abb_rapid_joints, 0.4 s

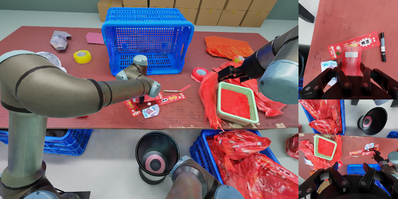R joints 46 -126 110 -96 -69 -41, 382 -359 427, 49 2 -87, -4 100 0, 88. L joints 51 -57 88 -120 -90 40, 605 0 52, -1 2 -100, 98 22 0, 65. Camera -15 -14 769, 65 -5 -76, -3 -100 4
T_ROB_R: MoveAbsJ [45.9,-126.3,109.9,-95.7,-69.5,-41.4], vmax, fine, tool0;
T_ROB_R: g_MoveTo 87.6;
T_ROB_L: MoveAbsJ [51.5,-56.5,87.6,-120.5,-89.9,39.8], vmax, fine, tool0;
T_ROB_L: g_MoveTo 65.0;

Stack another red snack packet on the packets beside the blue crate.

T_ROB_L: MoveAbsJ [51.4,-56.8,87.6,-120.4,-89.9,39.6], vmax, fine, tool0;
T_ROB_L: g_MoveTo 24.4;
